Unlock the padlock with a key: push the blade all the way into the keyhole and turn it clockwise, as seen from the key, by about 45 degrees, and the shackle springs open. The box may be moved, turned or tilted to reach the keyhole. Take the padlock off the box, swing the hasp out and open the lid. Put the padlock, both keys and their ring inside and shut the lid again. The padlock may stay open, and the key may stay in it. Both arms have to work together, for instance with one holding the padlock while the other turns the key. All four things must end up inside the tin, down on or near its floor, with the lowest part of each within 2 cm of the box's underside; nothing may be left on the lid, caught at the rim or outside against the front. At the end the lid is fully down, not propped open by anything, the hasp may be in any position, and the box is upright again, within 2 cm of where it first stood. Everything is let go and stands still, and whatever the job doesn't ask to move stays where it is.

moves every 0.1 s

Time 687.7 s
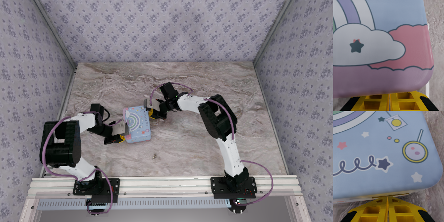C560 R478733377427568496492497600000 L449736344560580502510495401000

R506508497495489499500 L508498502505490500500
R506508498495489499500 L508498503505490500500
R507507496495490499500 L506499504505491500500
R508507493495492499500 L503499507506492500500
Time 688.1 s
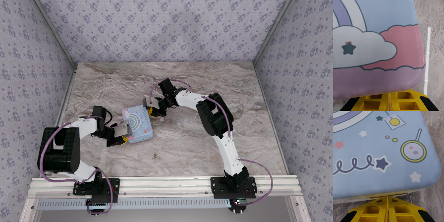C560 R477734379428568489482497598000 L452735343560580505517494402000

R509507491494495499500 L500499508506494501500
R508507492494497499500 L499499509506496501500
R508507493494499499500 L499498509506497501500
R508507495495499499500 L499499508507498501500
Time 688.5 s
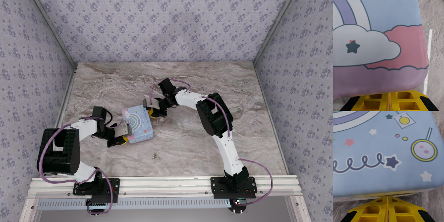C560 R478734378428568486479498598000 L452735343560579508520494402000

R507506496495500499500 L499499507506499501500
R505505497496500499500 L499500506505499501500
R503503498 L499500505503499501500
L498501502
